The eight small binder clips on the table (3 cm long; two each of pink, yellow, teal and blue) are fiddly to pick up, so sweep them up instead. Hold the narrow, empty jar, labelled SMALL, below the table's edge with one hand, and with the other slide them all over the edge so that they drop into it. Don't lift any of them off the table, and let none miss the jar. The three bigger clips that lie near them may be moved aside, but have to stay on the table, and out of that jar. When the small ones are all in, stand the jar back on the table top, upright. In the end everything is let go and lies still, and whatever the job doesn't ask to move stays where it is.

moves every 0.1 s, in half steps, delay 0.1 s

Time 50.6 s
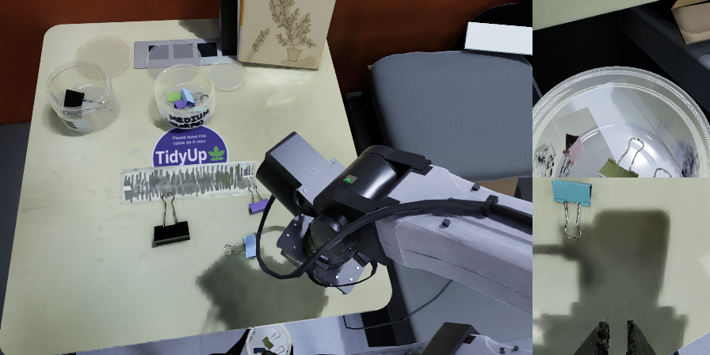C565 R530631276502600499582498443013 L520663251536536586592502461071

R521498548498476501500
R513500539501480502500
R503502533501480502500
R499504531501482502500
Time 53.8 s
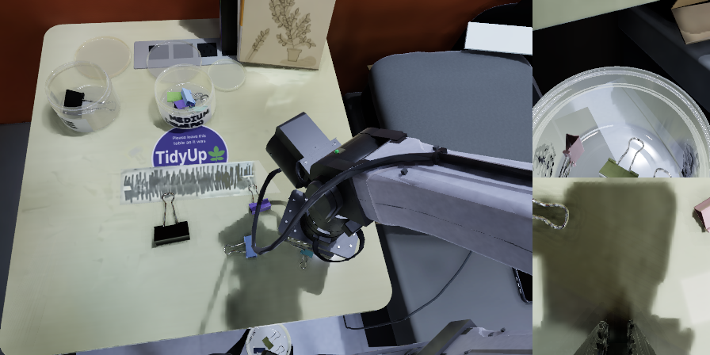C565 R529639282501600500594499465013 L520663251536536586592502461071

R489504407496512498500
R501504402493514492500
R510504422493514492500
R512504421493514492500
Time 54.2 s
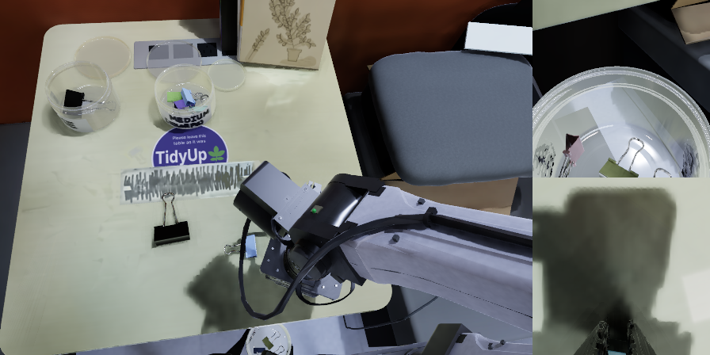C565 R524639271500600500594500466013 L520663251536536586592502461071

R509504416495514491500
R506502411495512491500
R506502415497512490500
R507504433496516489500
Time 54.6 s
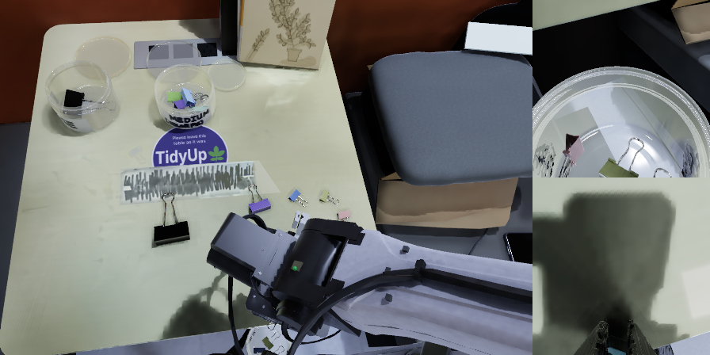C565 R519639259500600499594499466013 L520663251536536586592502461071

R505504446497516488500
R506488466499514494506
R505472481500512500506
R516462519500508500500
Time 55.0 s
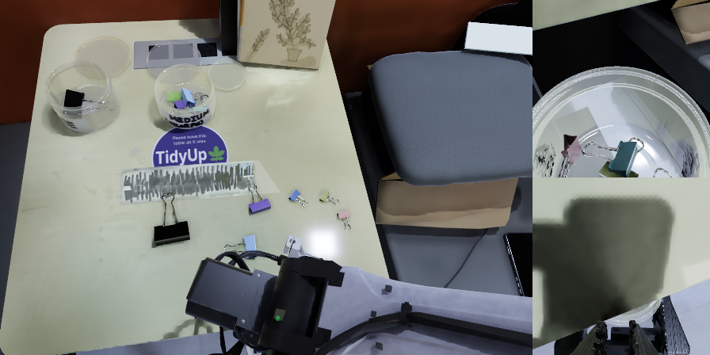C565 R517638254501600499593499463018 L520663251536536586592502461071

R527458547
R532462555
R543478558497490490494
R549488557492480486494
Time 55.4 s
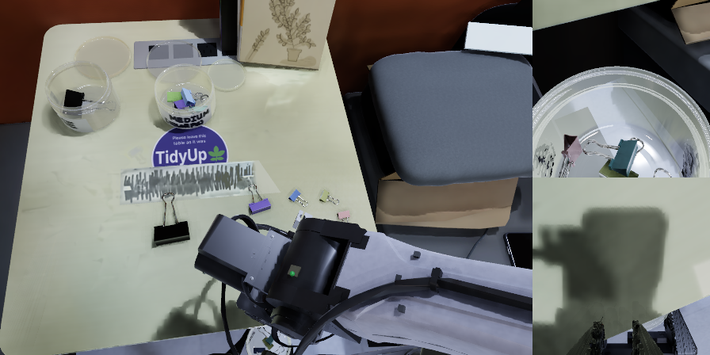C565 R518634262499600500591501458017 L520663251536536586592502461071

R543496542492482486500
R539498542492478486500
R536494546491476489500
R531492545493482492500
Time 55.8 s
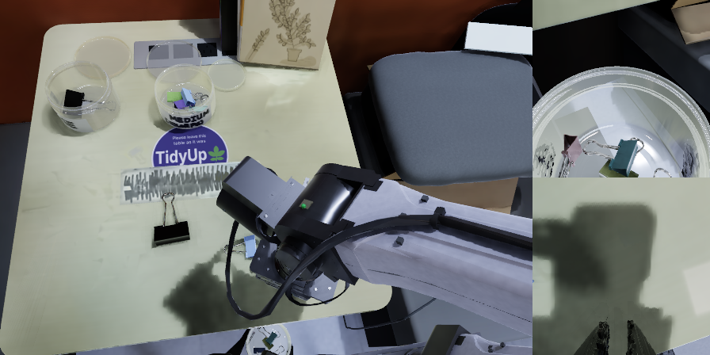C565 R523632274502600498593497463013 L520663251536536586592502461071

R529492550494480494500
R530496552494478494500
R528498544492482493500
R522498550495482496500
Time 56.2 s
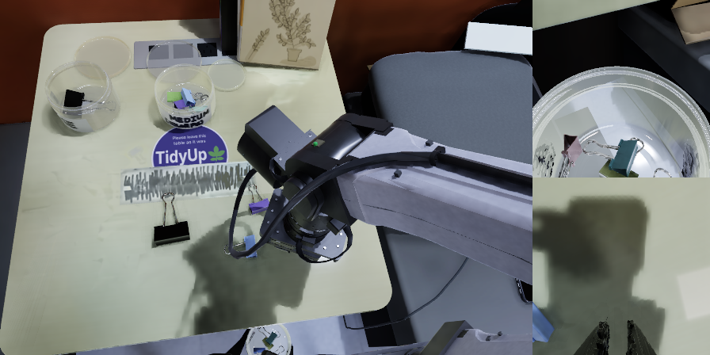C565 R525631286502600498595498468013 L520663251536536586592502461071

R516500546496480498500
R513500550496482498500
R511502531496486498500
R504504523496488498500
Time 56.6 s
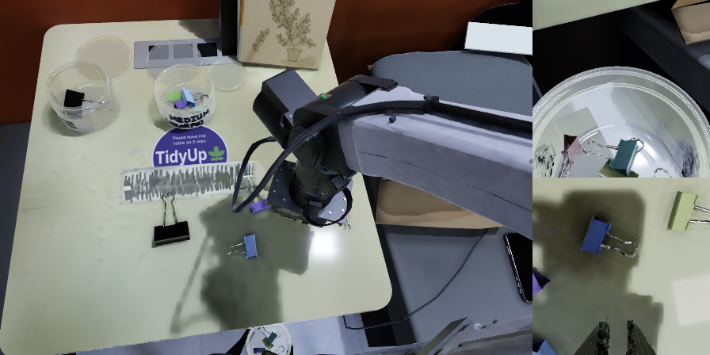C565 R527631294501600498596498474013 L520663251536536586592502461071

R501506518498490497500
R500506523499492498500
R500504521499492498500
R501504518500494500500
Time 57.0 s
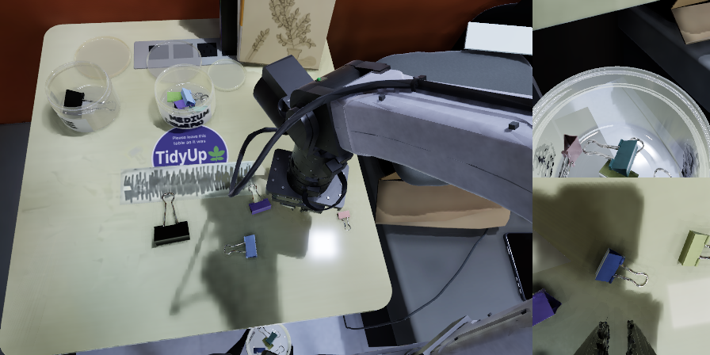C565 R526632298502600498598498478013 L520663251536536586592502461071

R498504517
R500504516
R498504517500496500500
R497504518
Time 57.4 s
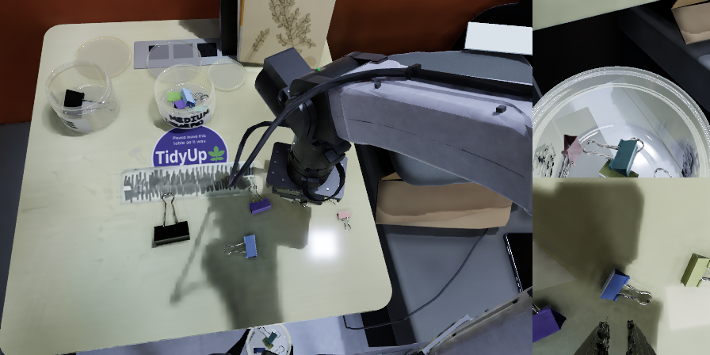C565 R526633301502600498598498480013 L520663251536536586592502461071

R498504513
R499504505
hold
hold
